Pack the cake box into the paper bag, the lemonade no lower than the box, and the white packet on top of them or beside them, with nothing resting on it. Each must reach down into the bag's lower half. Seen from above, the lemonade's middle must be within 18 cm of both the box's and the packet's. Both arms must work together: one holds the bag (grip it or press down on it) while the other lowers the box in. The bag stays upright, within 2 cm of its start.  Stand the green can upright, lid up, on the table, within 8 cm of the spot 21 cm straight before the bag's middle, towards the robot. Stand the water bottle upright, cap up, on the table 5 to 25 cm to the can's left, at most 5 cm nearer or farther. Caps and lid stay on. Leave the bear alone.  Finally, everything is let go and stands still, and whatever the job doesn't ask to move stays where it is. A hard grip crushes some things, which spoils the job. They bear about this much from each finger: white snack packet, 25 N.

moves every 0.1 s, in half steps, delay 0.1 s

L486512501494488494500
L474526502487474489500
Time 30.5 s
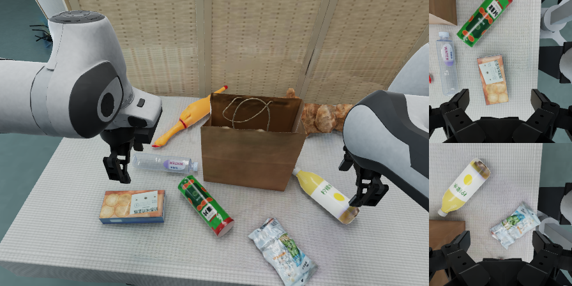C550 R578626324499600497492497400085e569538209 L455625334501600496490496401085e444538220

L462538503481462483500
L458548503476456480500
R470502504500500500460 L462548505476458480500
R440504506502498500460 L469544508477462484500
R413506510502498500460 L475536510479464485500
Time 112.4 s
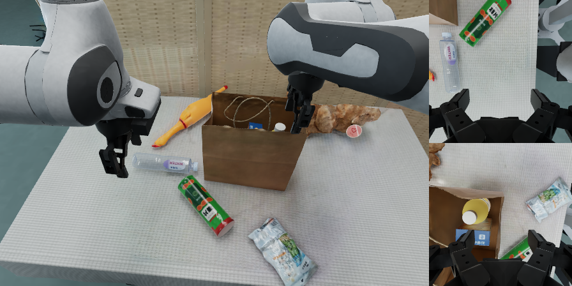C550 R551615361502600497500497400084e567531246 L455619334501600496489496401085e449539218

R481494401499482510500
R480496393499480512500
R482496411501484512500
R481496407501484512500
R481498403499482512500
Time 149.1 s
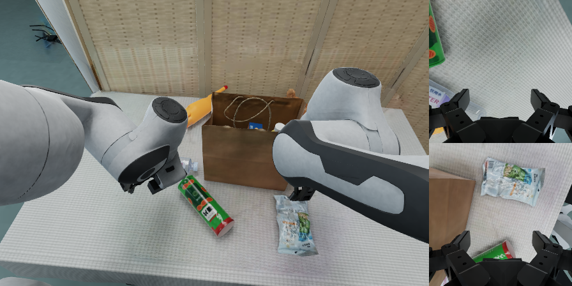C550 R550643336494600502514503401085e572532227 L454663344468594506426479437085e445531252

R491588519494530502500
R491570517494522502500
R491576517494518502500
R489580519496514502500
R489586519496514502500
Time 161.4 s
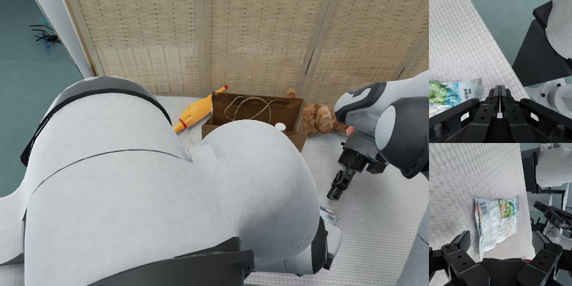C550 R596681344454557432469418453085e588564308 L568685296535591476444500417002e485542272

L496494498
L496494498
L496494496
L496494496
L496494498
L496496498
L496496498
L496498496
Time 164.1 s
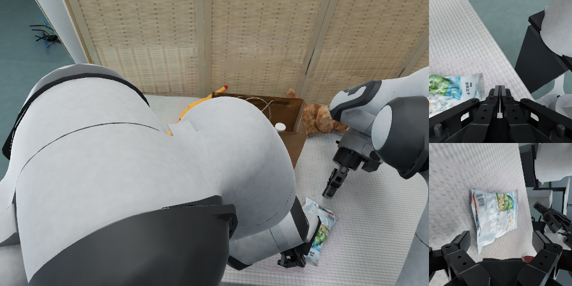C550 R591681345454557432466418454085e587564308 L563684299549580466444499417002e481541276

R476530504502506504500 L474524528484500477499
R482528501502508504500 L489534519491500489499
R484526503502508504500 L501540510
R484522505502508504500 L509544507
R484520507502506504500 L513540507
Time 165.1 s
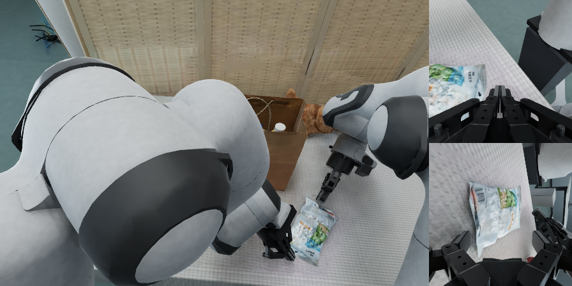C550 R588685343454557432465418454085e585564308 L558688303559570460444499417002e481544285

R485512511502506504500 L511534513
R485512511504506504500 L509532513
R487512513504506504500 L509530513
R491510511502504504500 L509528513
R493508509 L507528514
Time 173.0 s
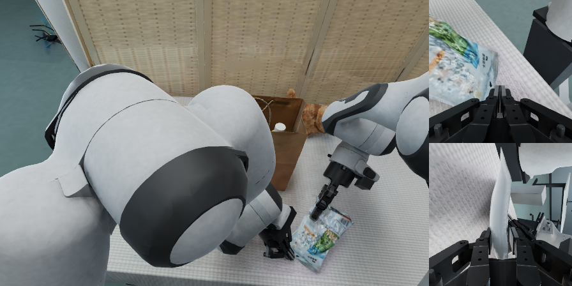C550 R576675327451558434466418454025e581549294 L560694305559571460444499417002e485548288

hold
hold
R502498504
R500498504
hold
hold
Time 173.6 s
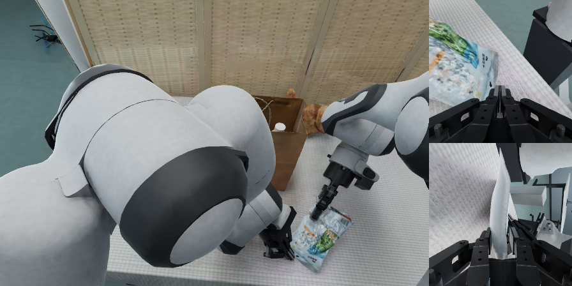C550 R577676327452558434466418454025e581549295 L560694305559571460444499417002e485548288

hold
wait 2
R500498498498500500495
R500498498498500500495
R500498498498500500495
hold
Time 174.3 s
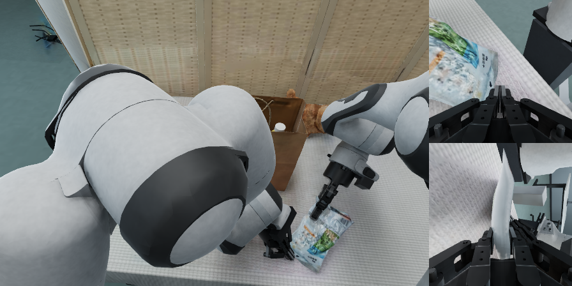C550 R577676328452558434466418453020e581549295 L560694305559571460444499417002e485548288

hold
hold
hold
hold
hold
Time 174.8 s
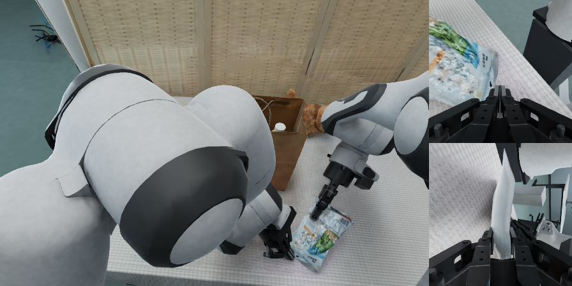C550 R577675327452557434466418454020e581549295 L560694305559571460444499417002e485548288

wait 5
R500500502502500500505
R500500502502500500505
R500500502500500500505
hold
hold
hold
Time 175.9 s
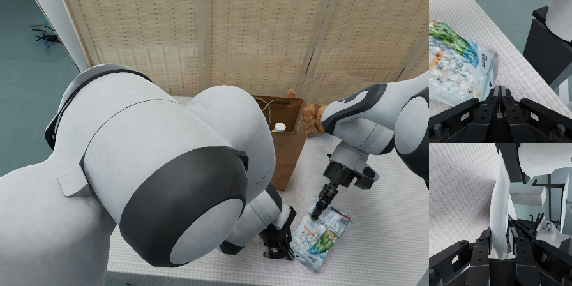C550 R577675328452557434466418454025e581549295 L560694305558571460444499417002e485548288

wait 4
R500500500500500500494
R500500498500500500494
R500500498500500500494
hold
hold
hold
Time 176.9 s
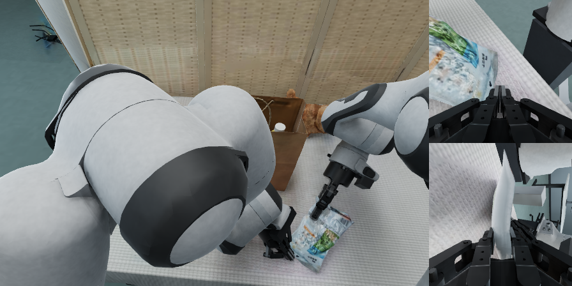C550 R577675328452557434466418454019e581549295 L560694305558571460444499417002e485548288

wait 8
R502482502
R504466506
R505466508
R505470510
R503476508
R502482506
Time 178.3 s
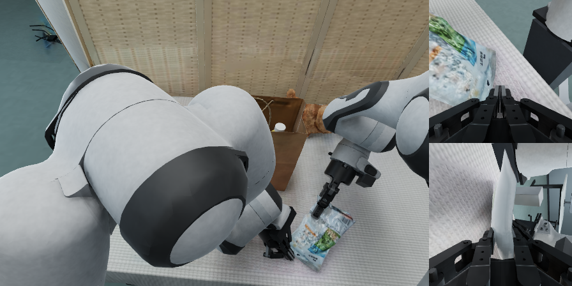C550 R577673328452556433466417455019e581549294 L560694305558571460444499417002e485548288

R502486504
R502488504
R500490502
R500494502
hold
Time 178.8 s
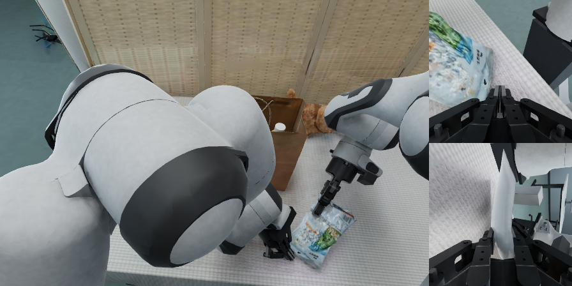C550 R577671329452557434466418454019e581548293 L560694305558571460444499417002e485548288

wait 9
R498488500514496495500 L496490502
R498474502525490488500 L494480504
R496468502533486486500 L483454511
R492462501537486483500 L469430518
R492464497537486485500 L459410521
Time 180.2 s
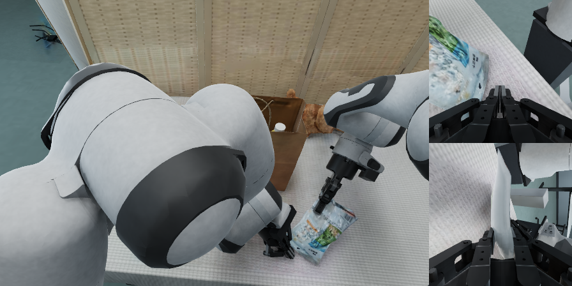C550 R578668330458566438464425445019e579544287 L559691307558571461444501417002e482546287

R494476494529490490500 L463420513
R496482494527492490500 L461416509501502508499
R498488496527492488500 L456416505503504516499
R498490498531490486500 L456410507506506524499
R496492498525490490500 L466428502505502518499
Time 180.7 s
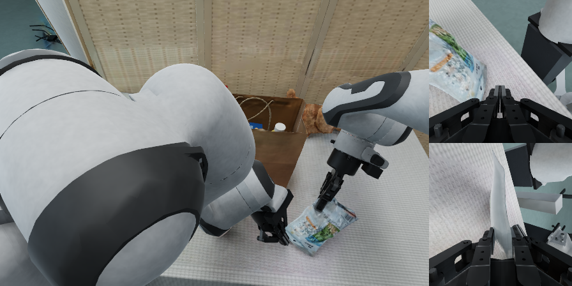C550 R577664330465576446463436433019e577537276 L553679312555575462441501419002e474540280

R494488498525490490500 L458430507507502520540
R494486500529490488500 L444436508508504522540
R496488502531488486500 L435434515510506525540
R494490500525490488500 L450446508505502520540
R494488498527492488500 L440454508505502520540
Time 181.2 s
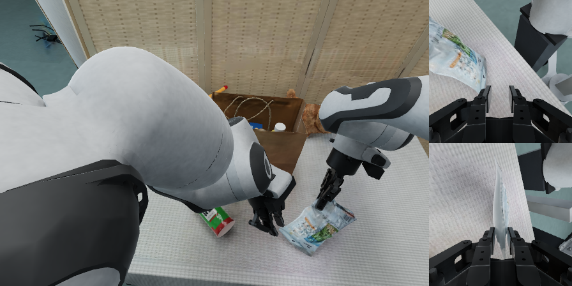C550 R577661331474586456464449422019e576534265 L545666317542584466437500422037e464534271

R494490500529492488500 L427464511508504522540
R496490500531490486500 L411468516508504525536
R496492498525492488500 L431474511505502520525
R494492498525492488500 L427480511505502520513
R494494500527492488500 L421490512508502522500
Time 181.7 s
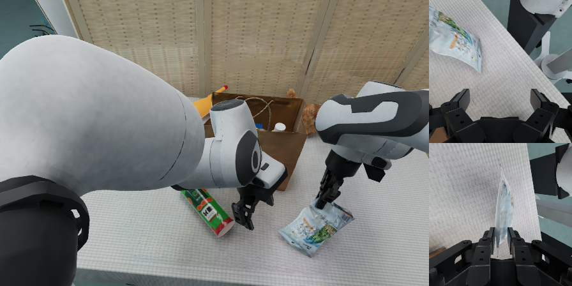C550 R576660331481592465466461414019e575532256 L534661321531590471434498425084e458532265

R494494502531490486500 L407496517510504525500
R494494500525494488500 L428496509507500520500
R494494500527492488500 L427494511507500520500
R494494502529492488500 L419496512510502523500
R496496502531490486500 L407496519512504525500
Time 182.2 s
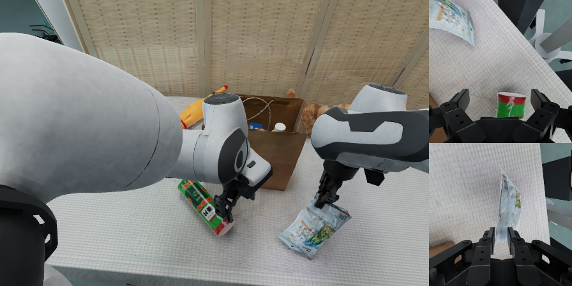C550 R576659332489597477469475408019e574531247 L520662326519595476431496428085e454531262

R494496500525494488500 L429494511507500520500
R494496498525492488500 L425494511507500520500
R494498500529492488500 L419496514510502523500
R494498502531490488500 L407498519512502525500
R494498500525494490500 L429496513509500519500
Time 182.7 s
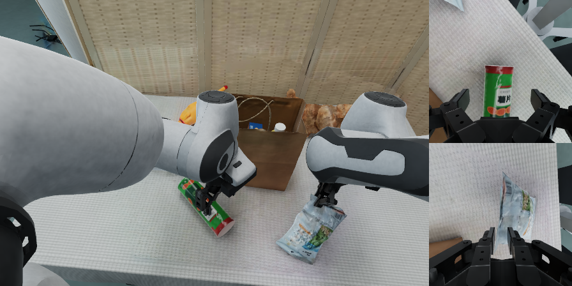C550 R576659333497600492474492404019e573531239 L505663331503599484427491432085e452531260

R496496498518496493500 L427496513509500519500
R498494500512498495500 L421496516514502521500
R498494502510500497500 L409496521516502525500
R500496504508500497500 L429496515511500519500
R500498504508500497500 L429496517513500519500
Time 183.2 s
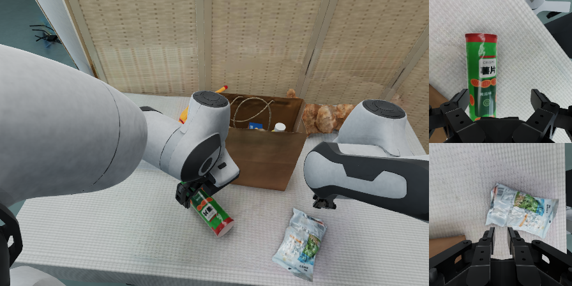C550 R575659332499600497476497403019e573531235 L490664335490599490426486435085e450531258

R500498502506500498500 L423498520516502521500
L417498522518502523500
L433498517515500517500
L443498514513500515500
L451498514513500513500
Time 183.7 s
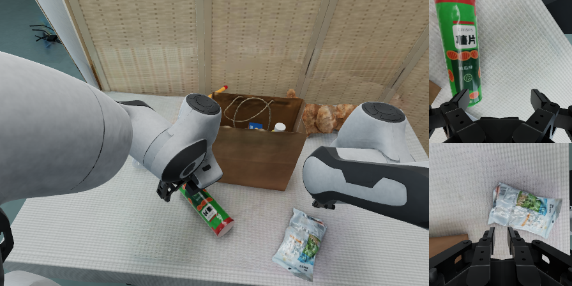C550 R575659333500600500476500403019e573531234 L478664339479598497425482437085e449531257

L455496513513500511500
L461496511513500511500
L467496508511498509500
L472496506511498507500
L478496506511498507500
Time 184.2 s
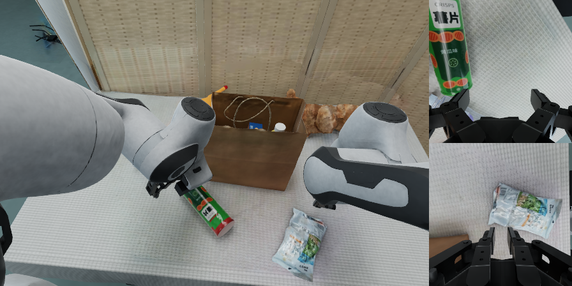C550 R575659332500600500476500403019e573531234 L470665342472596501424479438085e449531257

L478496506510498505500
L480496503510496505500
L478494504508496505500
L484494501508496505500
L490494501508496503500
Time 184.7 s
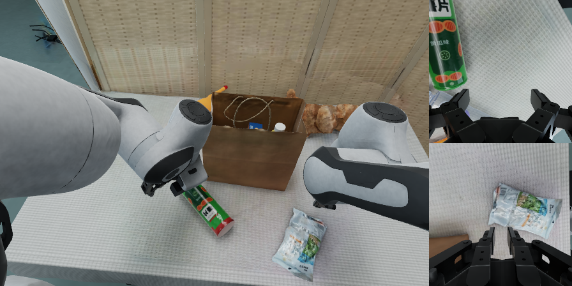C550 R575659332500600500476500403019e573531234 L466665343469595504424478438085e449531257

L496494500508496503500
L498494498506496502500
L498494498506496502500
L498494498506496502500
L498494498506498502500
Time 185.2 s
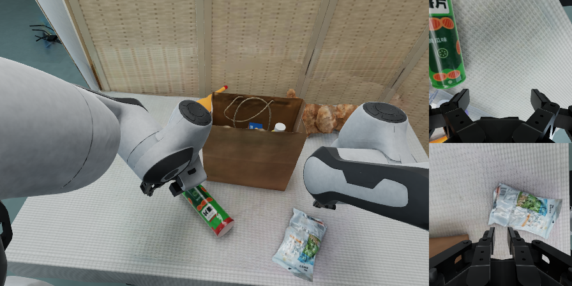C550 R575659332500600500476500403019e573531234 L466665343468595505425478438085e449531257

L498496498
hold
hold
hold
hold
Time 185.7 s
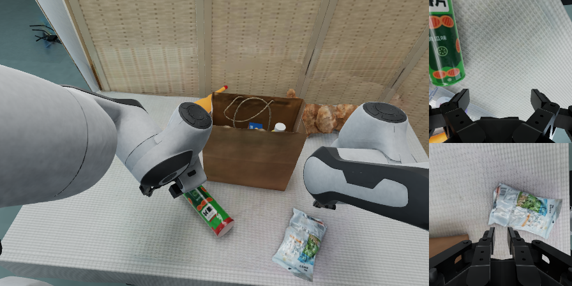C550 R575659332500600500476500403019e573531234 L466664343468594507425479437085e449530255

hold
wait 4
R500506506492504505540 L529496488493496490460
R501514508485508509540 L556492476489492483460
R501522512477512512540 L582488464484490475460
R501526514471514516540 L595480459480492471460
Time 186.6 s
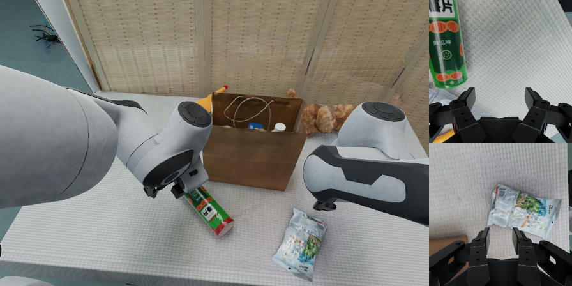C550 R576660332499600496474496404045e573531238 L470665341473596503427482434055e448530254

R499528518467516518540 L599474457478494470460
R497528518467514520527 L597472455478494470460
R495526518467514520514 L597470455478494468470
R495524518469514520500 L597472453478494468485
R493522519469514520500 L597472453476494468500
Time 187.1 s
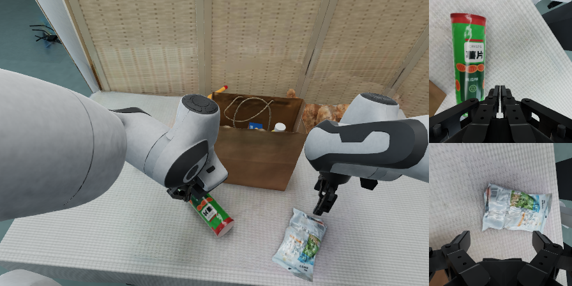C550 R577666334490597478466476409085e574532254 L488662333491599492429488430001e448530253

R493522519471512520500 L597472453476494468500
R493520519471512520500 L599472453475494466500
R493520519472514522500 L599470455475494466500
R493518519472514522500 L601472453475494466499
R493518519472514522500 L601474453475494464499
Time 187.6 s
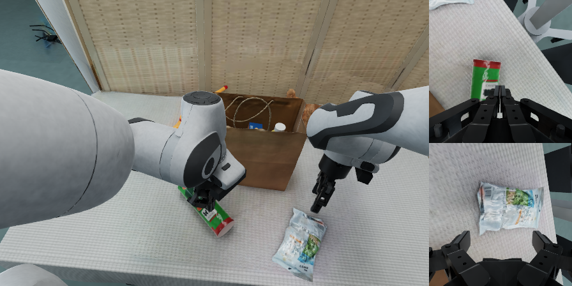C550 R577671336480591464462459417085e575535269 L502660326508598482432492427002e447530252

R491518519472514522500 L603478452477494464499
R489518519472514522500 L601488451477494464499
R489518519472514522500 L601498449477494464499
R489518519472514522500 L599508449477494466499
R487516519472514522500 L593526449477494466499
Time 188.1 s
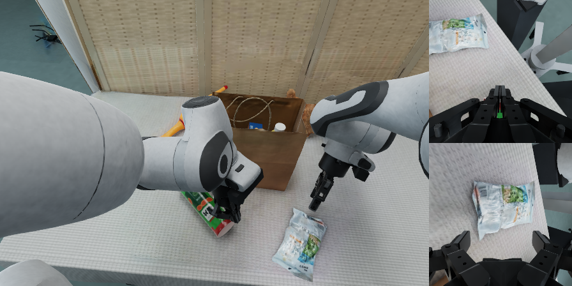C550 R578676337468580449459439432085e577543285 L521657315531591471437497422002e448531254

R487516519474514522500 L587540450477494466499
R485516519474514522500 L583550452480494467499
R485514519474516522500 L577558452480492467499
R485514519474516522500 L575562454482492467499
R485512519473516520500 L573564457482492469499
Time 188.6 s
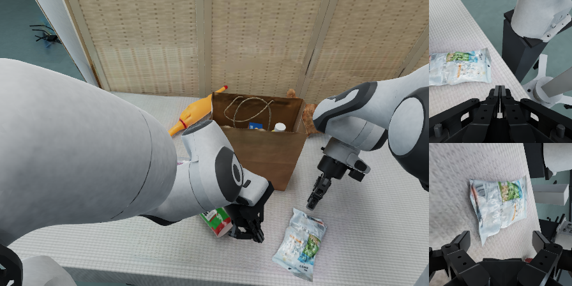C550 R577681337457567440461426445085e580551297 L533663306548580463441498419002e453531260

R485504519481512515500 L571566457488494477499
R485496519489510511500 L575566456493498484499
R483486519494508506500 L577562460497500490499
R483476517498506506500 L570546473499500492499
R483472515498506506500 L567542479502500494499
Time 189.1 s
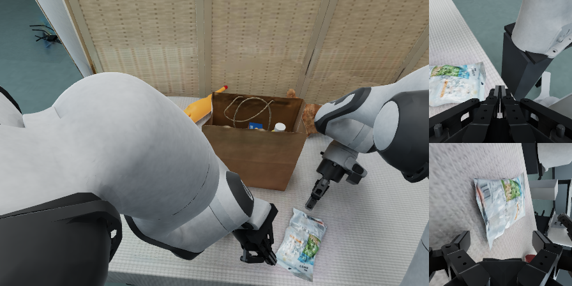C550 R577686338451559435463419454085e583559304 L543675295556572459444497417002e465534268

R483472513498506504500 L561536486504500494499
R487478511 L557534488503500492499
R492486507 L553532488501502492499
R496490500 L549528490502502494499
R498494496 L546526495502500494499
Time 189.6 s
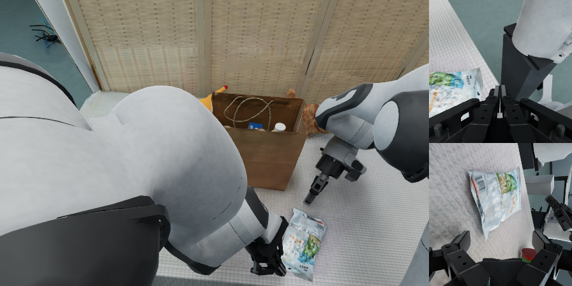C550 R576683340448557436464418456085e583559304 L548679291557572459444497417002e471536271

R498496496 L544524495504500494499
R500500496 L542522495504500494499
R500500494 L540520493504500494499
R500502494 L540520495502500494499
R500502494 L536518497502500494499
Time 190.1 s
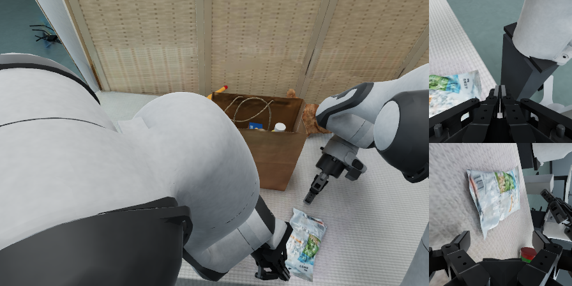C550 R575682340448557436464418456085e583558304 L551682289556572459444497417002e474537272

R498500496 L532514502502500494499
R500500496 L530512504504500494499
L528510504504500494499
L528510504504500494499
L528508502504500494499
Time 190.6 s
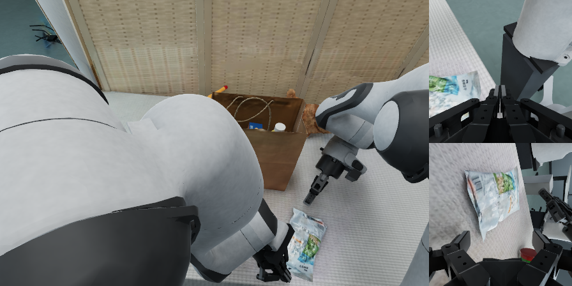C550 R575682340448557436464418456085e583558304 L552682289557572459444497417002e475538273

L524510502
L516508503
R500504502 L508506503
R500504502 L502502504
R500504502 L498498504
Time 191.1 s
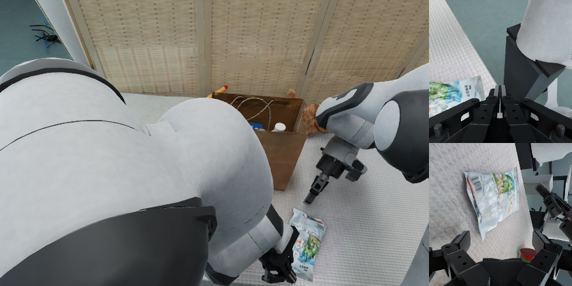C550 R575682340448557436464418456085e583558303 L556684289558571460443499418002e478539274

R500504502 L496496504
L496494502
L498494500
L498494498
L498494498
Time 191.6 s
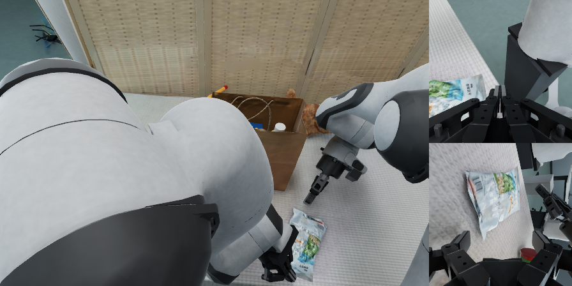C550 R575682340449557436463418456085e582558303 L556684289558571460444500417002e478539274

L498494498
L498494498
L498494498
L498494498
L498494498
R498510494 L502506494
R495518486 L505520492
R491522481 L508532495
R490522479 L508544501
R491516483 L506550506
R493512488 L509550511
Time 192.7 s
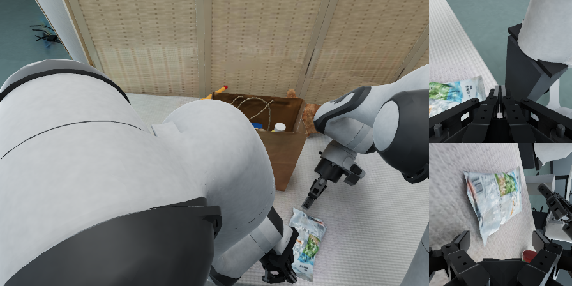C550 R574685337449558436463418456085e582558303 L556685289559571461444501417001e479540275

R496508494 L513544513
R498506496 L513540513
R498504498 L513534511
R498502498 L511530507
R498502498 L509526507
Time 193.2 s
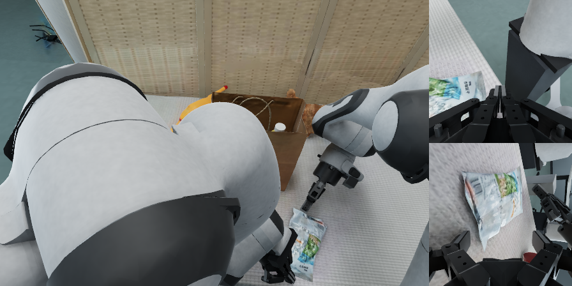C550 R574686336449557436463418456085e582558304 L556689289558571460443500418001e482542277

R498502498 L507526508
R498500496 L507524508
R498500496 L507526508
R498500496 L508526505
R496500494 L508526505
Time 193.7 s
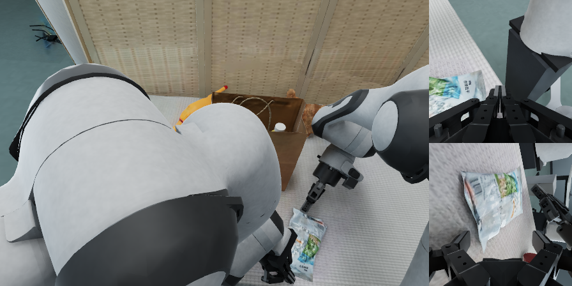C550 R573687335449557436463418456085e582558304 L556690289558571460443500418001e483543278

R496498494 L508526505
R495498492 L508524505
R493496488 L508524505
R491496487 L506522506
R491494481 L504518506
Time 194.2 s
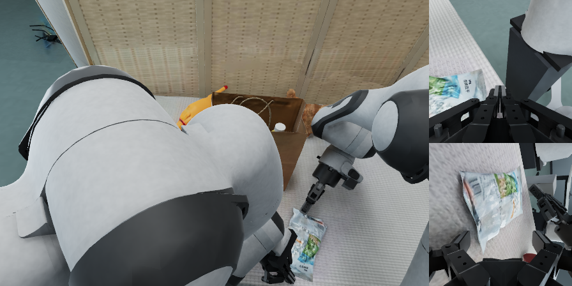C550 R573687335448557436463418456085e582557303 L557692290558571460444500417001e484544279

R490494479 L502510504
R490490473 L500502504
R500500500 L500500500
R500500500500500500500
R502500506
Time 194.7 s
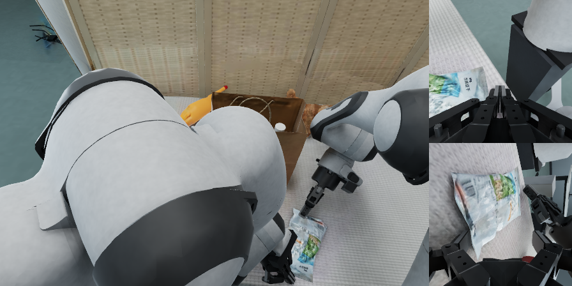C550 R572687332449557436463418457085e581556302 L558694290558571460444499417001e486545280

R502500506
R500492494
R497486484502500502500
R494480472
R495474462
R495468458
R497464456
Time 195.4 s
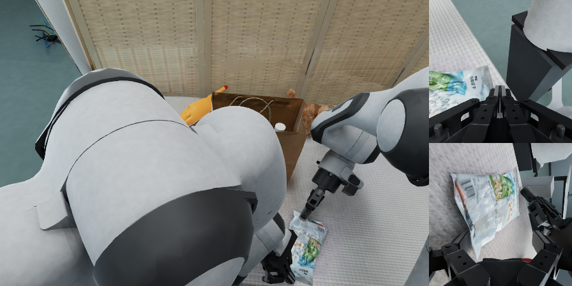C550 R571686329448557436464418457085e581554300 L558694290558571460444500417001e486545280

R497460454
R501460452
R501460454
R503460456
R505462458
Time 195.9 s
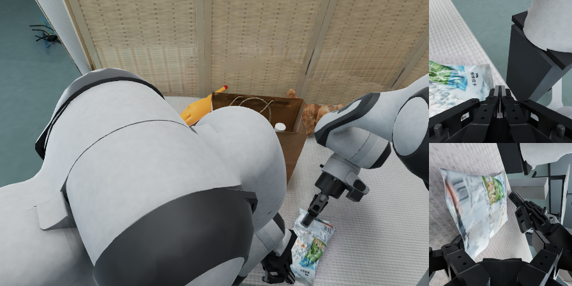C550 R569680322447556437464417457085e580548294 L558694290558571460444500417001e486545280

R507464459
R508474469
R510482477502494498500
R511488481500494498460
R511494485500494498460
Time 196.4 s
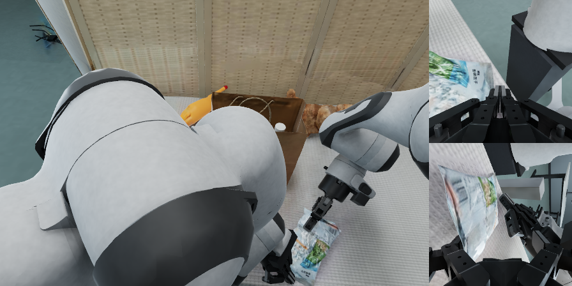C550 R569676318446557438464418456084e580545289 L558694290558571460444500417001e486545280

R511496487500494498460
R511496487500494498460
R509494489500494498469
R508494493500496498478
R504494498500498498488
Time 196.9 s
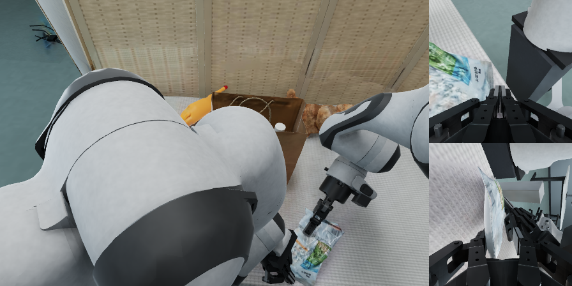C550 R570676316448557436464418456022e580544288 L558694290558571460444500417001e486545280

R502496500
hold
hold
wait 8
R500500502500500500495
R500500502500500500495
